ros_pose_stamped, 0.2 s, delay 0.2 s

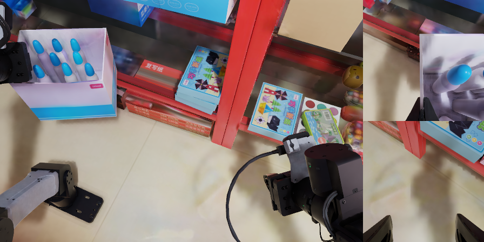R 183 -157 230, 49 40 -78, 63 -78 0, 57. L 157 395 355, 63 35 -69, 47 -88 -1, 2. Camera -78 -51 811, 45 19 -87, 39 -92 0
right_pose: {position: {x: 0.1827, y: -0.1573, z: 0.2296}, orientation: {x: -0.889, y: -0.315, z: -0.313, w: 0.111}}
right_gripper: {position: 0.0575}
left_pose: {position: {x: 0.1572, y: 0.3948, z: 0.3551}, orientation: {x: -0.892, y: -0.223, z: -0.380, w: 0.098}}
left_gripper: {position: 0.0019}

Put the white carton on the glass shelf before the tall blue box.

right_pose: {position: {x: 0.1827, y: -0.1573, z: 0.2296}, orientation: {x: -0.889, y: -0.315, z: -0.312, w: 0.112}}
right_gripper: {position: 0.0578}
left_pose: {position: {x: 0.1912, y: 0.4208, z: 0.3477}, orientation: {x: -0.906, y: -0.191, z: -0.375, w: 0.053}}
left_gripper: {position: 0.0000}
